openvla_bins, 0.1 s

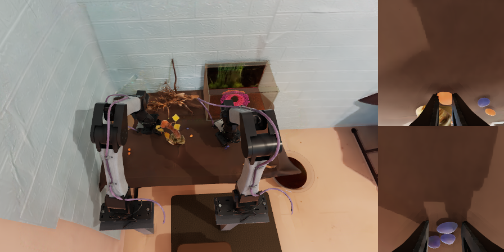R 176 83 1018, 1 54 84, 87 -42 26, 29. L -144 32 1052, 44 52 73, 21 -85 48, 12. Camera 930, -2 -52 -85

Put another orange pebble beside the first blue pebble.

128 128 128 128 128 128 86 128 128 128 128 128 128 1
